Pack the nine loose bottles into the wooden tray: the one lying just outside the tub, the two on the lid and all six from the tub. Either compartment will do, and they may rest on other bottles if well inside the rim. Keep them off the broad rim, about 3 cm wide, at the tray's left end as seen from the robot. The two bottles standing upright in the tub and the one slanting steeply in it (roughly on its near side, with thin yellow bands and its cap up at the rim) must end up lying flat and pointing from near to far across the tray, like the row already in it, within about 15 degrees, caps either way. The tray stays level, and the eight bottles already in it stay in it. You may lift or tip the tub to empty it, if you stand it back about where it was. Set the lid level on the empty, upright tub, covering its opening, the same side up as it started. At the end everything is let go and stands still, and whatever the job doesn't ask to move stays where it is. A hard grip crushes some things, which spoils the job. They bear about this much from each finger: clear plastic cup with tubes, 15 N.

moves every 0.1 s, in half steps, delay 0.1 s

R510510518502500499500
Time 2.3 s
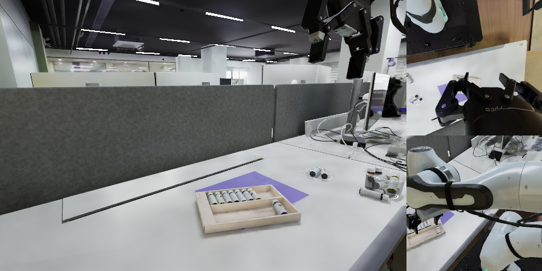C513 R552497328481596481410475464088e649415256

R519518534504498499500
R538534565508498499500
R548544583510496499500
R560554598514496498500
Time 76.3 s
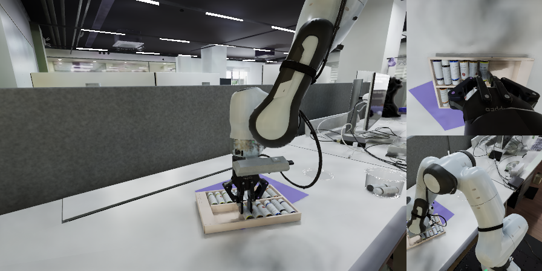C513 R530590379501600495401500484022e591435342

hold
R498500501503500501514
R498498501503500501508
R501478502500500500508
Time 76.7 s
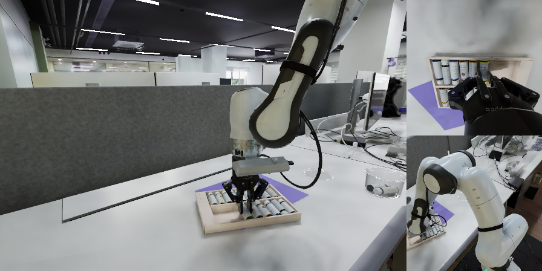C513 R530590379500600496401500484029e592434342

R503454501
R532432506498490501500
R559426508499480503500
R600452518495470504500
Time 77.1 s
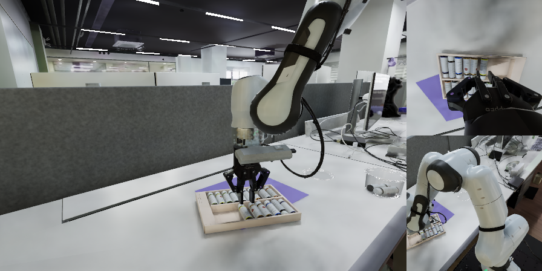C513 R535579381501600496403500477030e598428339

R621478521493462504500
R628494523494460506500
R626490524496460508500
R625484522496458506500
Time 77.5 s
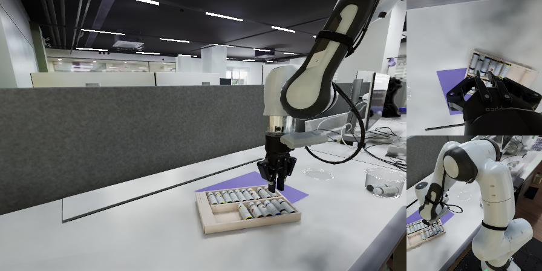C513 R561576386499600493414495450030e614422337

R624484525496458506500
R624486526496460506500e558486485
R626486524496460506500e553486481
R623486521495458504500
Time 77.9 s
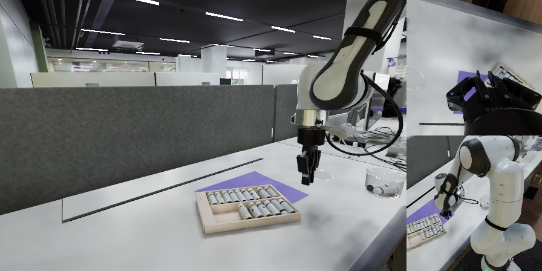C513 R585573391498599490430492429030e626419335

R624486525495458504500
R624488526494458506500
R624486526494458506500
R624488526496460506500
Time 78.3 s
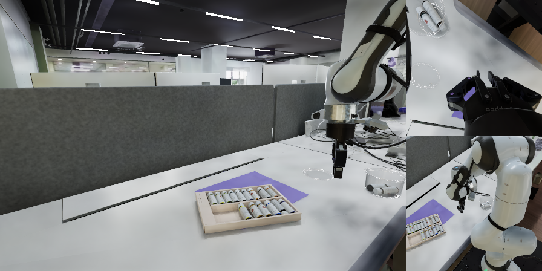C513 R611571396499599486456487411030e636418332

R623490527496460506500
R623490527496458506500
R625488528495458504500
R616494525495462504500e533514504
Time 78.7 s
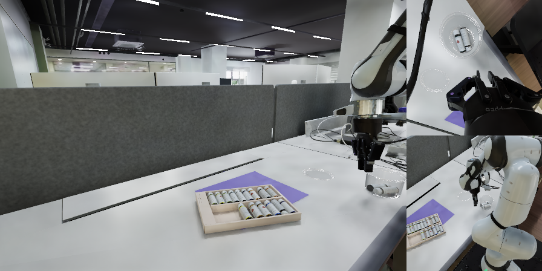C513 R637568402500599483485483402030e646420331

R604502523495466504500
R564518517497478503500
R537528511499488503500
R511522503498494501500
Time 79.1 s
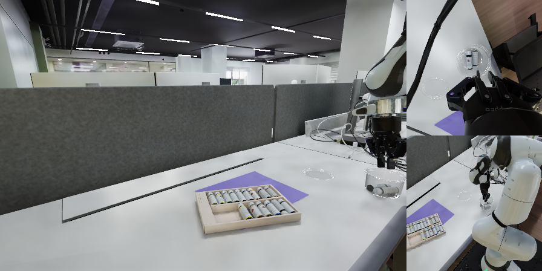C513 R656570406501598481506481402030e652423332

R503506503
R501496502
hold
hold
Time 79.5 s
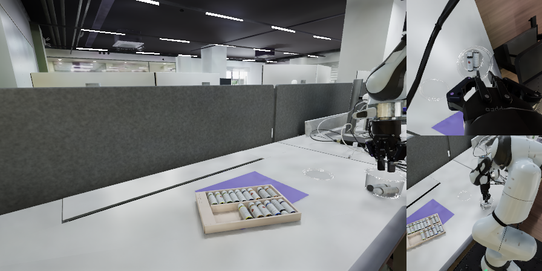C513 R656572406502598481508480402030e654425334

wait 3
R511514503503500501495
R524530503503500501495
R528554503
R523564505504498499500
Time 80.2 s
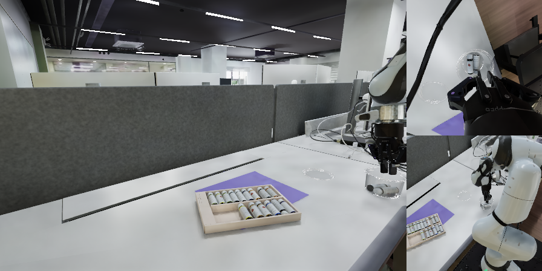C513 R659576406501598481507481402025e656427335

R509558508
R503546503
R501528504
R502520506
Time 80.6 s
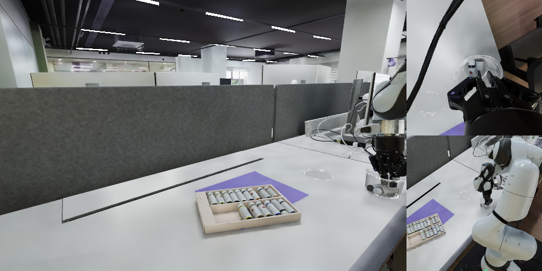C513 R661587406501598482508482402025e659433340

R502514506
R500514506
R502514506
R502516506
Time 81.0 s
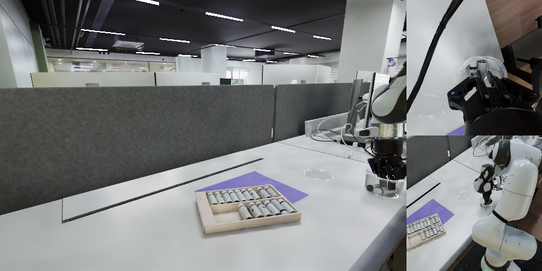C513 R661589407502598482508482402025e660435342

R501510504
R501506502
R501504502
R501504502
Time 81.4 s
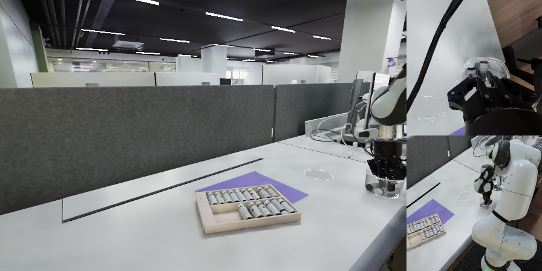C513 R661590407502598482508482402025e660436343

R501504502
R499504503
R499504503
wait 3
R500504500501500502475
R500504500501500502475
R500502500501500502478
R500502500500500500478
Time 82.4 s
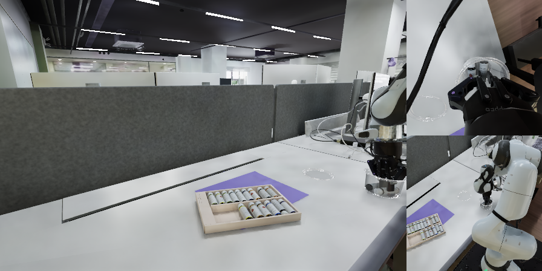C513 R661590407502598483508483402022e660436342

R500502500500500500478
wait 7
R500500500
R499478503
R499454503
R499426503
R497416499
R482416497499504503490
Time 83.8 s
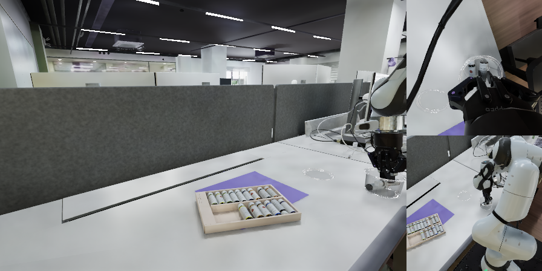C513 R661579409502599483508483402022e657430338

R468416494499508503490
R424442481502522499490
R389470469503534497490
R362500463503536497490
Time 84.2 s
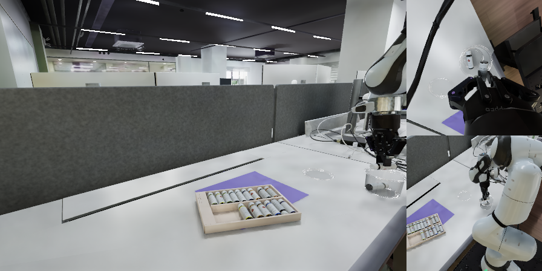C513 R651567407500599484496484401022e651422332

R365502467503538497490
R372500468503540497490
R369502465504540494490
R367502466504540494490e433484495
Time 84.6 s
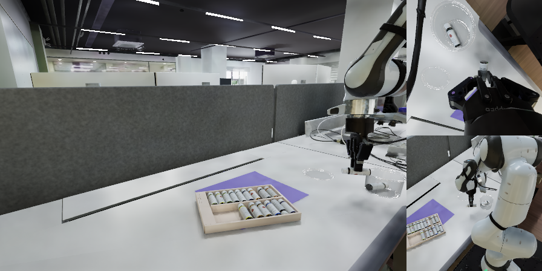C513 R623568400498599486468486406022e640418331

R367502466505540496490
R370502469505540496490
R374504468504538494490
R372504468503538495490
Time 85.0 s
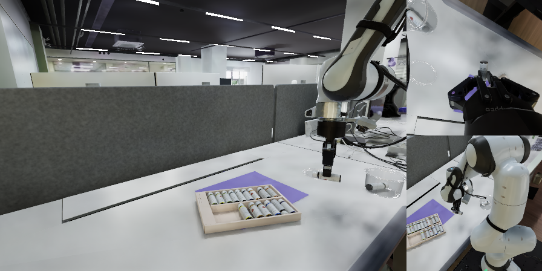C513 R592570393497599490438491422022e626417331

R370506469503540497490
R372506470505540496490
R370506471505540496490
R368504470504540494490
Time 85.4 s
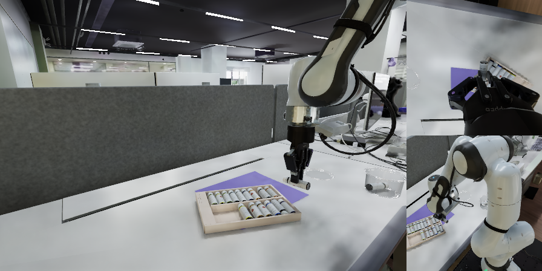C513 R564571386497600494418494443022e614418332

R369504473504538494490
R374506474504538494490
R371506473504540494490
R384520475503536495490
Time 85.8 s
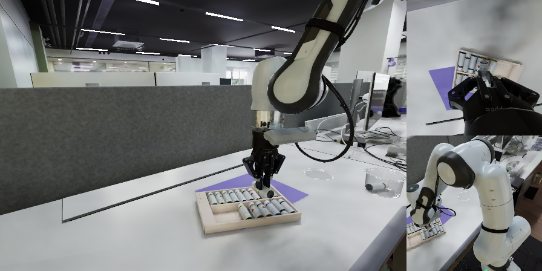C513 R536572379498600497405497470022e600423333

R396534479503530495490
R443548493503518497490e439538507
R477548501501508497490e456532506
R499524504
